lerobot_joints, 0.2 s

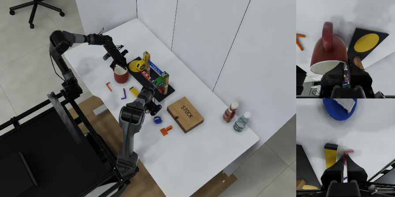R joints 39 104 -61 12 49 106, 247 -82 14, -4 17 -99, -97 -23 0, 4. L joints -6 86 -52 -36 45 -87, 310 188 79, 26 -44 -86, 95 28 15, 7. Camera -151 -672 1291, 31 42 -85, 81 -59 0
{"right_j1.pos": 39.3, "right_j2.pos": 104.4, "right_j3.pos": -61.4, "right_j4.pos": 11.7, "right_j5.pos": 48.8, "right_j6.pos": 106.1, "right_grip.pos": 4, "left_j1.pos": -6.0, "left_j2.pos": 86.1, "left_j3.pos": -51.8, "left_j4.pos": -35.9, "left_j5.pos": 45.1, "left_j6.pos": -87.0, "left_grip.pos": 7}

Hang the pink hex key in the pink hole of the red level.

{"right_j1.pos": 39.3, "right_j2.pos": 104.4, "right_j3.pos": -61.4, "right_j4.pos": 11.7, "right_j5.pos": 48.8, "right_j6.pos": 106.1, "right_grip.pos": 0, "left_j1.pos": -5.8, "left_j2.pos": 84.7, "left_j3.pos": -53.9, "left_j4.pos": -34.3, "left_j5.pos": 48.1, "left_j6.pos": -89.3, "left_grip.pos": 0}
